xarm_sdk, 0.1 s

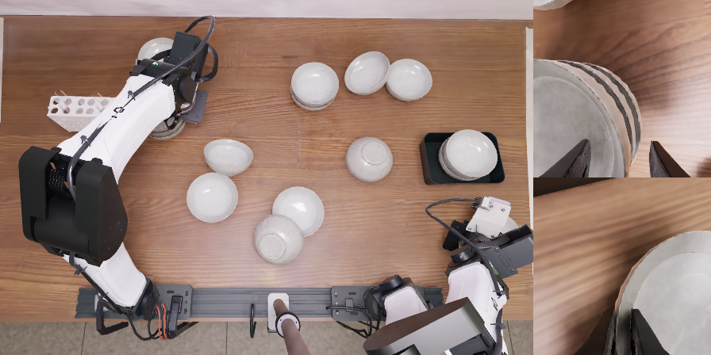R 160 -467 47, 47 -46 -76, -40 -87 28, 10. L 423 191 100, 33 24 -91, -10 -95 -29, 37. Camera 59 -4 785, 28 -1 -96, 1 -100 1
right.set_servo_cartesian([160.0, -466.8, 47.1, 159.4, -36.1, -12.1])
right.set_gripper_position(92)
left.set_servo_cartesian([423.4, 191.5, 99.9, -162.3, -16.6, -11.5])
left.set_gripper_position(326)

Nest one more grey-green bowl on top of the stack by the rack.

right.set_servo_cartesian([160.4, -466.5, 57.1, 159.4, -36.1, -12.1])
right.set_gripper_position(0)
left.set_servo_cartesian([419.0, 188.6, 108.8, -162.3, -16.6, -11.5])
left.set_gripper_position(333)
